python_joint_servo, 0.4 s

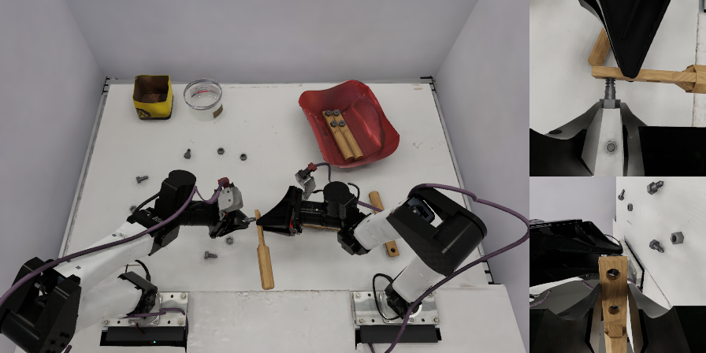R joints 39 94 19 61 -36 81, 178 16 132, 21 95 -22, 1 -22 -97, 26. L joints -30 63 24 6 45 28, 187 69 129, 15 -90 -40, -98 -18 3, 20. Camera -164 18 978, 49 0 -87, -1 -100 0
right.servo_j([0.684, 1.648, 0.325, 1.058, -0.622, 1.406])
right.gripper.move(0.026)
left.servo_j([-0.532, 1.094, 0.421, 0.100, 0.792, 0.481])
left.gripper.move(0.020)

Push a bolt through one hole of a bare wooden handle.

right.servo_j([0.683, 1.649, 0.332, 1.058, -0.632, 1.403])
right.gripper.move(0.000)
left.servo_j([-0.519, 1.090, 0.415, 0.121, 0.808, 0.488])
left.gripper.move(0.000)
